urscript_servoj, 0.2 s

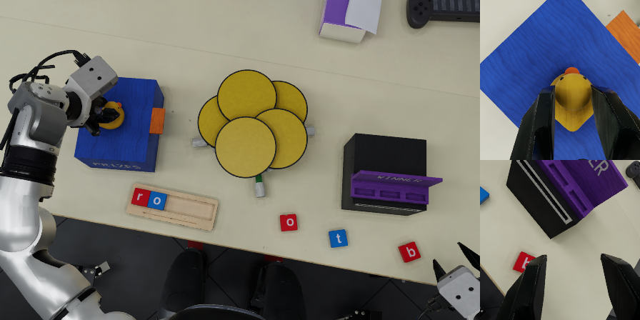R joints 50 -61 -56 -15 28 -3 54, 197 -331 151, 74 28 -62, 64 -57 51, 43. L joints -86 70 -70 37 -41 49 -62, 364 274 125, 34 -28 -90, -61 -79 1, 27. Camera 134 -1 846, 24 4 -97, 16 -99 0
servoj([0.8739, -1.0651, -0.9695, -0.2692, 0.4965, -0.0462, 0.9370]) # right
rq_move(123) # right
servoj([-1.4942, 1.2147, -1.2236, 0.6427, -0.7146, 0.8499, -1.0818]) # left
rq_move(171) # left

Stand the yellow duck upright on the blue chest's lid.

rq_move(122) # right
servoj([-1.4939, 1.2107, -1.2165, 0.6320, -0.7188, 0.8404, -1.0717]) # left
rq_move(197) # left
